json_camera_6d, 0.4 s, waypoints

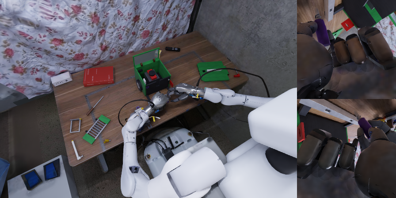R 149 -6 999, -60 53 60, 54 82 -18, 33, tips -64 -140 232, -63 -183 231, -25 -142 141, -5 -144 132, 11 -151 128. L 122 18 1018, 25 -3 97, 33 -94 -11, 20, tips -68 149 214, -69 181 219, -35 149 126, -22 154 116, -3 163 109. Camera 963, 0 -51 -86
{"right": {"position": [0.149, -0.006, 0.999], "rotation": [0.588, -0.216, 0.780, 0.545, 0.818, -0.184], "gripper": 0.033, "thumb": [-0.064, -0.140, 0.232], "index": [-0.063, -0.183, 0.231], "middle": [-0.025, -0.142, 0.141], "ring": [-0.005, -0.144, 0.132], "little": [0.011, -0.151, 0.128]}, "left": {"position": [0.122, 0.018, 1.018], "rotation": [-0.912, -0.345, 0.221, 0.328, -0.938, -0.111], "gripper": 0.020, "thumb": [-0.068, 0.149, 0.214], "index": [-0.069, 0.181, 0.219], "middle": [-0.035, 0.149, 0.126], "ring": [-0.022, 0.154, 0.116], "little": [-0.003, 0.163, 0.109]}}

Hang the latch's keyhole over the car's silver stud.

{"right": {"position": [0.171, -0.020, 0.997], "rotation": [0.591, -0.203, 0.781, 0.544, 0.815, -0.199], "gripper": 0.036, "thumb": [-0.064, -0.141, 0.232], "index": [-0.063, -0.183, 0.231], "middle": [-0.025, -0.142, 0.141], "ring": [-0.005, -0.144, 0.132], "little": [0.011, -0.151, 0.128]}, "left": {"position": [0.095, 0.014, 0.985], "rotation": [-0.912, -0.344, 0.221, 0.327, -0.938, -0.112], "gripper": 0.000, "thumb": [-0.068, 0.149, 0.214], "index": [-0.069, 0.181, 0.219], "middle": [-0.035, 0.149, 0.126], "ring": [-0.022, 0.154, 0.116], "little": [-0.003, 0.163, 0.109]}}
